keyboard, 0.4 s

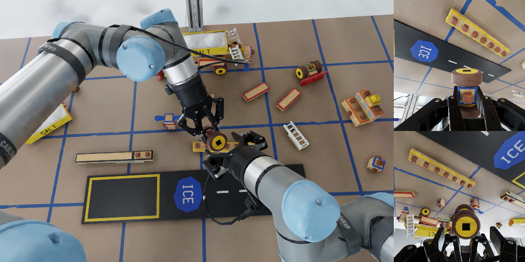R 27 600 221, -39 69 61, -84 1 -55, 76. L 4 634 258, 36 75 -56, 85 -1 53, 32. Camera 807, -5 92 40, 100 6 0

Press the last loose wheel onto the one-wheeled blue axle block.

R> d2 r4 s4 x1 L> x32
